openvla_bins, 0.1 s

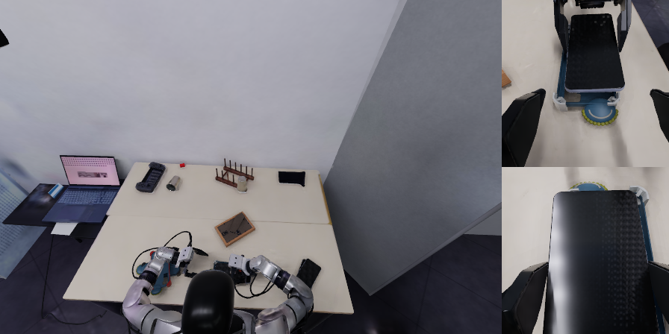R -85 459 948, -74 44 51, 10 -67 73, 75. L -201 416 923, 90 36 25, -9 71 -70, 82. Camera 1036, 2 -70 -71

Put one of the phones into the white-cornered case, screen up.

128 128 128 128 128 128 185 128 128 128 128 128 128 255
